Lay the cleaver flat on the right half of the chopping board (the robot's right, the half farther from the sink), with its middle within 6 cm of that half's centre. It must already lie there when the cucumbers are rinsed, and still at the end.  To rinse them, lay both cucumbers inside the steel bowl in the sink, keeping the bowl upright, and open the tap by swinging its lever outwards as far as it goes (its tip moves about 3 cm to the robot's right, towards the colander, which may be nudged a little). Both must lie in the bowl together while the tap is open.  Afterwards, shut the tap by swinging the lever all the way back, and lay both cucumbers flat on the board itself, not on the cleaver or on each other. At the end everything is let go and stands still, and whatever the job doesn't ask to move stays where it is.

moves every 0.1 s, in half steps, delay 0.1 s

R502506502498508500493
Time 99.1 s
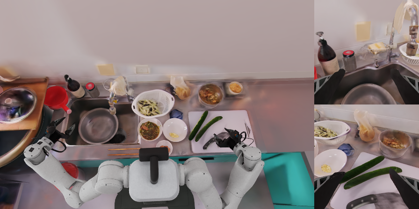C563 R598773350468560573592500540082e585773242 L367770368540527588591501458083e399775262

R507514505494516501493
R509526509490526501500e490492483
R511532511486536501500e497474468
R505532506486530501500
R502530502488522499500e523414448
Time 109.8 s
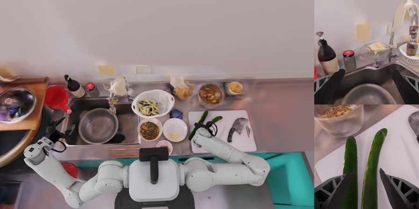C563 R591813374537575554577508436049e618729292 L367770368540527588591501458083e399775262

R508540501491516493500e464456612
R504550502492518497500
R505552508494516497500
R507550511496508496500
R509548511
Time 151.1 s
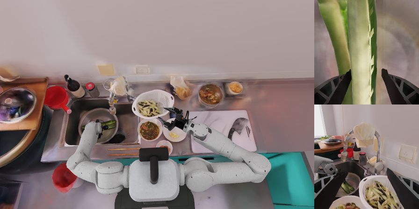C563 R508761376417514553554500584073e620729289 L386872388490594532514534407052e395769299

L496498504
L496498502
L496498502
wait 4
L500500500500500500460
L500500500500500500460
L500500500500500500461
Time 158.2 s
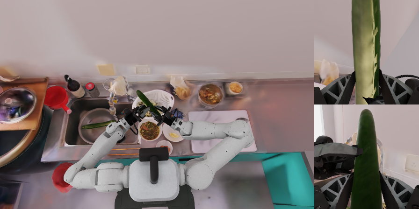C563 R491763385416496554554500584037e603715327 L491756387578480559540443428036e394772284

hold
L500500500500500500535
L500500500500500500535
L498500500500500500529
L498502500500500500510
hold
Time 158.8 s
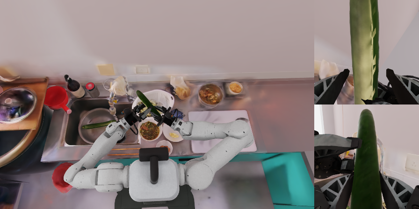C563 R491763385416496554554500584037e604715326 L492755387578479559540444428069e394772283

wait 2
R514502505498504498490 L485506493504498502500
R529504509498510498490 L472508484513496505500
R567512524496524496490 L439518466527492512500
R591520532491532495490 L413524450538490515500
R618524539489542495490 L390542438544486520500
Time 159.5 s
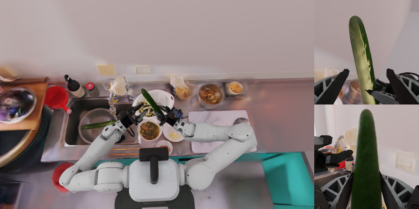C563 R500765388423500564564501577037e607716321 L483755382576471558545458421069e390767277

R631526544489546493490 L377548431550484523500
R635528546489548493490e542536412 L374564437540488524500e488458439
R635524546489548495490e533540421 L373572448530490523500e505488445
R634524540489548495490 L368580466510494517500
R636528538489548493490 L369588478491500515500
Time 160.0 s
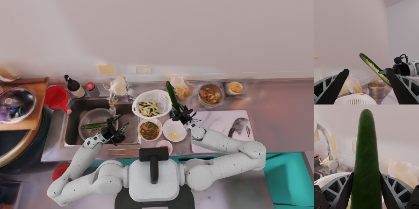C563 R534772400456512589590501544037e617724300 L452765367577463552555500417069e385756264

R634538512484544496490 L372588488488502517500
R634544490480540496490 L373586492488502517500e507520509
R625550460476534500490 L374584508486502525500e505522528
R617550441474528502490 L374582524485500532500
R614550433474528504490 L379580539480502542500
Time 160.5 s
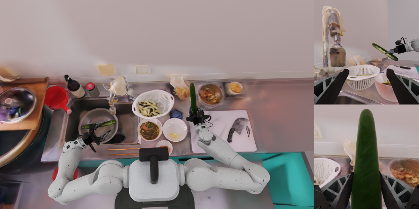C563 R567785397490531595599501510037e618738275 L420788363584484551552500415069e386757267

R614550431474528502490 L380578553477502550500
R612554429472528503490 L395562558480502546500
R614554429472528501490 L409552561484502540500
R612556431472526501490 L434552562488500547500
R612558431472528501490e467516453 L438558562490502563500
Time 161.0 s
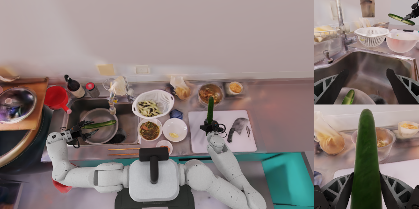C563 R599800378513556582599502483037e610745251 L394812375581535546548503413069e384756287

R583576444470520503490e482522480 L454552563497502571500
R552590459469512507490 L469556559497502577500
R522588474473504509490 L484560548497504579500
R509576485478502506490 L490564543497504579500
R499562492486500503490 L499576528495506573500
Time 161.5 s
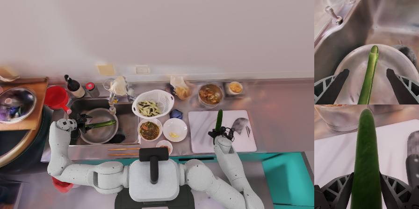C563 R612819368518574565596500473037e609747249 L384828388544578544539528412069e382749291

R499550494494500501490 L508582521494508567500
R500538496e501512510 L517582506493506551500
R498530498 L526574500494506539500
R498516500 L518554494494504525500
R498508498 L520534496497504512500
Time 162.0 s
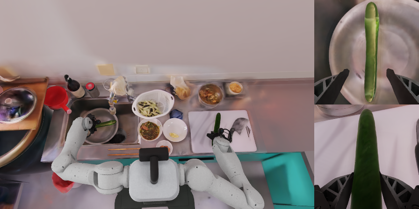C563 R612829367518576562596500472037e610748253 L383848390501592538518537409069e384753293

L504512500499500508500
L506504499
L504500502
hold
hold
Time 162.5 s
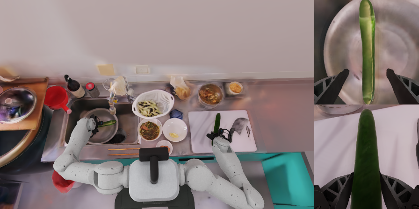C563 R612829367518577562596500473037e610748254 L385850390496593537516537409069e386755295

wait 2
R500500500500500500531 L503514506
R500500500500500500531 L501528510498500502500
R500500500500500500526 L502558518494498505500
R500500500498500500507 L504580526495496507500
R500490500500500500500 L511578527496496504500
R500478502504500500500 L506566524496498502500
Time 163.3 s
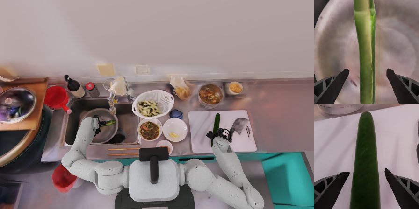C563 R611829368518576562596500473067e610748253 L385863394492594534516535408069e392763302

R500456504508500499500 L500554520
R501436508510500497500 L498548518
R501434508510500497500 L495536514
R501442506510500497500 L497524508
R500462504506502497500 L496512504
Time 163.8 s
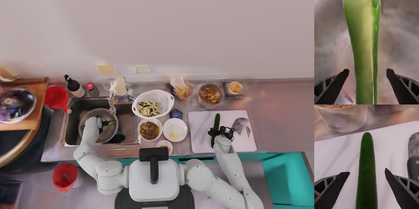C563 R611816370519571568596500473067e608748249 L386875399491594533516534407069e402770311

R498478502 L496504500
R498492498
R502496498
hold
hold
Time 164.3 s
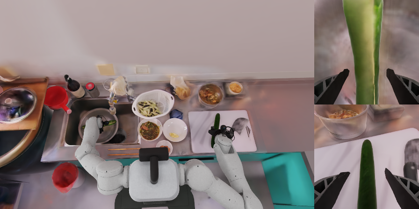C563 R612811370520569569596500472067e607748247 L385876399491594533516534407069e403770312

hold
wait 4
R498500500502500500506 L500500500500500500460
R498500500502500500506 L500500500500500500460
L500500500500500500460
L500500500500500500463
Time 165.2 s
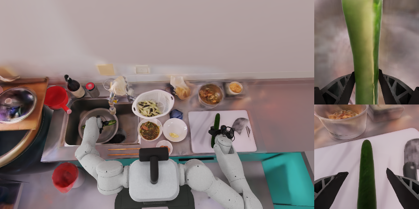C563 R612811370520569569596500472072e607748247 L385876399491594533516534407032e403770312

L500500500500500500469
L500500500500500500469
L500500500500500500469
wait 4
R496498504500498500500 L500486500
R491494507502496500500 L498470500
R477486516506494499500 L494432501
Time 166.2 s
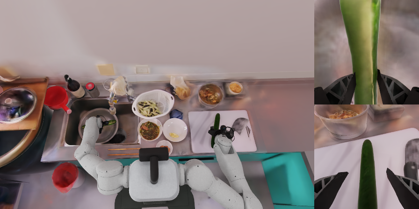C563 R611811370520569570596500473072e607748247 L385874399491594533516534407032e401769311

R468480523510492501500 L492400499
R453474533512488501500 L489372493508500479490
R443468537516486499500 L491360485512500459490
R432462545518484498500 L481358468515498450490
R426462547518484500500 L488366459515498444490
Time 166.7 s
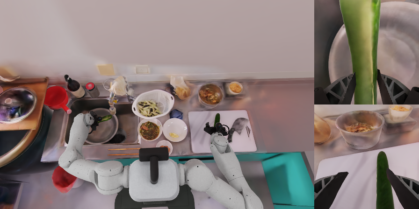C563 R600805377513561578598502482072e609748250 L385846397512592538523535409032e388758300

R426458549520482500500 L495394448508498437490
R426458547520482500500e511512535 L499418450505496429490
R426458547520482498500e514510541 L503434447503496425490e507524493
R424458549520482498500 L505436447503496425490e517538506
R426458549520484500500 L522440454503494425490
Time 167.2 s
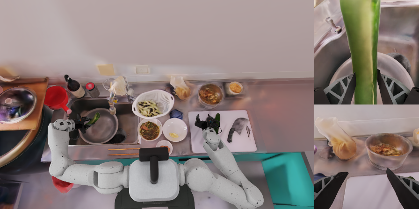C563 R581795390500545589600504498072e612749259 L387820384563564544542519411032e383751290

R428458547520484500500 L526444459503496429490
R432462545518484498500 L548436455513496441490
R434464544518484498500 L565426448519496450490
R437466536518484498500 L590426435520500452490
R442470527516486497500e502504544 L606432432518500452490
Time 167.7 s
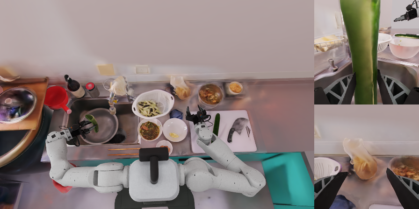C563 R563784401486529595599503513072e617746276 L400800374585514552552505414032e383753285

R437468514514482499500e494526519 L615432443518498454490
R426464505514476503500 L620430453518498454490
R422466487513470505500 L622428473513500467490
R419468473511466505500 L623424488508500479490
R422474461508466503500 L625418500509500485490
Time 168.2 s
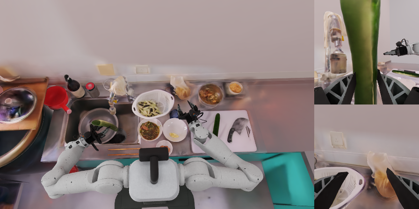C563 R544776401465517592594502535072e617747281 L428781365580475554556501417032e380745273

R426474457509468505500e501496494 L627420504508500483490e501502488
R425476453509468505500e497506492 L628424516502500482490e512544475
R425474453509468505500 L625428528494500478490
R425474455509468505500 L626440542472508479490
R423474455509466505500 L628444556456514476490
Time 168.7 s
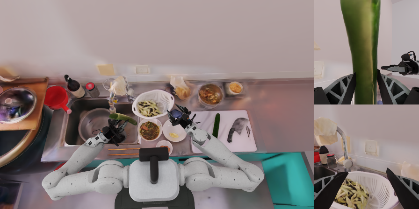C563 R523770389438508578578502562072e617747281 L460766371576467556556489418032e382749272

R422474461509466505500 L618448555456514478490e535582529
R421476469509468505500e473568513 L609450552460514480490e544590540
R427480489507476505500e463584517 L588454544470510481490
R432482502507484505500 L574458535476508484490
R443486511505492506500 L550470521485506489490
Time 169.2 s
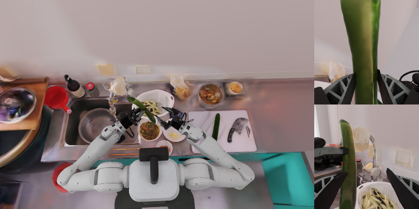C563 R503765381419500558558500581072e611761284 L486760385577479560544449426032e390766279

R449492517502494504500 L533472511493506493490
R461494518 L516484502498504496490
R469496517502498502500 L506488499
R481498512 L502494498
R489500509 L502494498
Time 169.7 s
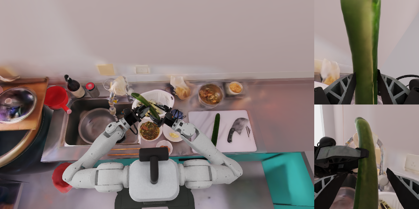C563 R492763384416497554555500584072e603772291 L491757388578480559540444428032e393770284

R497500506 L502494498
L502494498
L502496498
L502496498
hold
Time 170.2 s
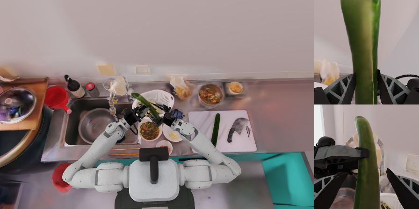C563 R491763384416497554554500584072e602773292 L491756388578480559540444428032e393770284

hold
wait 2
R500500500500498500460
R500500500500498500460
R500500500500500502460
R500500498500500502460
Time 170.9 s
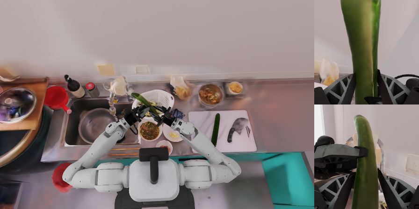C563 R491763384416497554554500584036e602773292 L491756387578480559540444428032e393770284

R500500502500500500468
R500500502500500500468
R500500502500500500468
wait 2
L500502500498500500539
L500500500498500500539
L500500500500500500532
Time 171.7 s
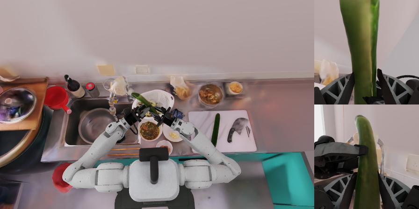C563 R491764385416497554554500584032e602773292 L491755387578479559539443428057e393770284

R497494494 L500504502500500500513
R498494496 L498506502
R500496498 L498506502
L500504502
hold
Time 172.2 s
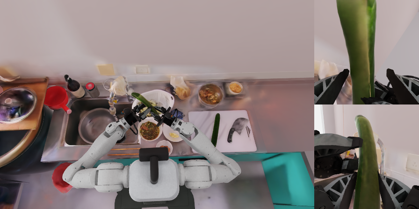C563 R491763385416497554554500584032e602773292 L491755387578479559539443428069e392770284

R514502505498506500490 L491504493
R529506509498510498490 L482504484
R562514522496522496490 L465510465
R592520534493534495490 L451514450
R616526539489542493490 L453520450
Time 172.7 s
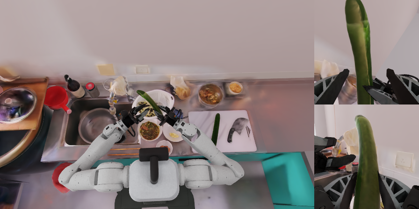C563 R500765388423499564564501577032e605770288 L486756383578478559539444427069e389765280

R628528540489544493490e521472444 L462522455
R632530542489546491490e509484445 L475516468
R637532543487548491490 L486512477
R636532540489548491490 L495504488
R636532538489548491490 L499502494
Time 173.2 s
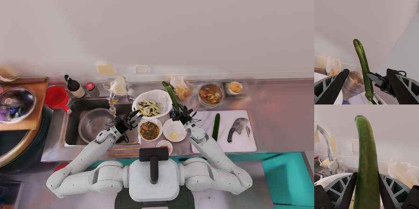C563 R537773401460512591592501540032e609764275 L478759375578479559540444428069e383753273

R633546510479546494490e486512455 L502498498
R633554484474544496490e480514442
R620562453468540499490 L502496498
R610566433466534499490 L502498498
R603568424464532499490
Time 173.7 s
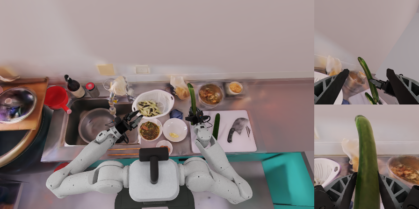C563 R569787395496537593600504503032e606764263 L478759375578479559540443428069e383753273

R605568424464534499490
R601568422464534499490
R599572420464534499490e464516457
R560582428466522503490e471516471
R524594435469512507490
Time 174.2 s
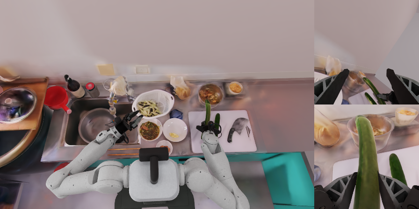C563 R591805377518563576597501477032e600765250 L478759375578479559540443428069e383753273

R501586450472504505490
R490576461476502504490
R490558477488500503490
R495548488
R499540492
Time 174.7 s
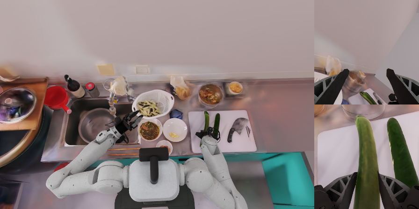C563 R591823367517576563596501473032e598766249 L478759375578479559540443428069e383753273

R499534494
R500518498
R502506500
hold
hold
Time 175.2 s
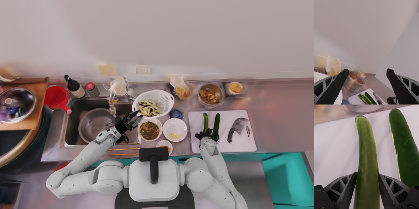C563 R591828367517576563596501473032e598766249 L478759375578479559540443428069e383753273

hold
R502502500498500498534
R500502500498500498534
R498502498498500500528
R498504496498500502509
hold
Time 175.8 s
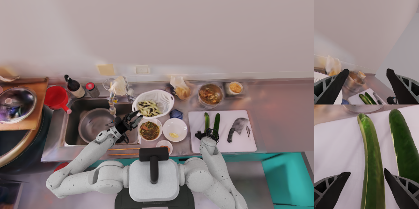C563 R591827367517576562596500473064e599766249 L478759375578479559540443428069e383753273

hold
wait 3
R504486502
R506472501500502500500
R513442505502506498500
R516420504502508500500
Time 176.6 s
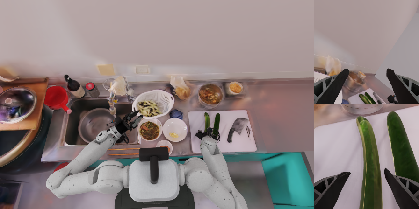C563 R592823366519577560596500471065e599766250 L478759375578479559540443428069e383753273

R517416510502506500500
R517424510502506500500e524482516
R511446509e533468513
R509466505502502496500
R504486500
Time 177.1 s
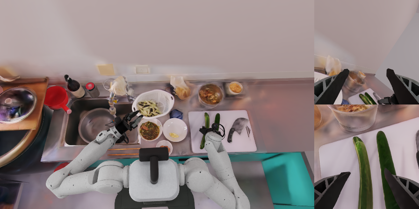C563 R596808367521577560594500466065e601764251 L478759375578479559540443428069e383753273

R500494502e506490499
Re506490499
hold
hold
hold
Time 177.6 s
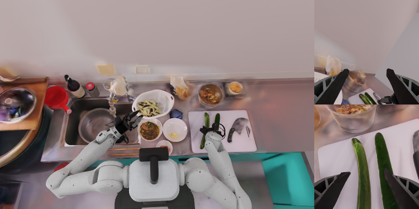C563 R596807367522577560594500466065e602763252 L478759375578479559540443428069e383753273

hold
hold
hold
hold
hold
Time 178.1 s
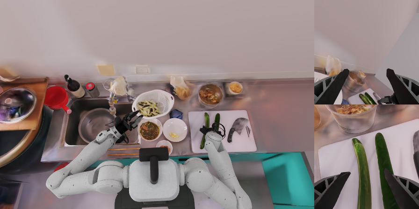C563 R596806368522577560594500466065e602763252 L478759375578479559540443428069e383753273

hold
hold
hold
hold
hold
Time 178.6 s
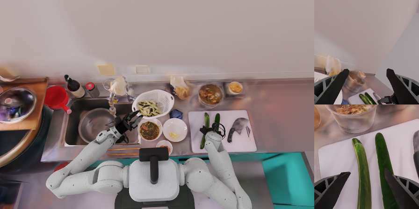C563 R596806368522577560594500466065e602762252 L478759375578479559540443428069e383753273

done
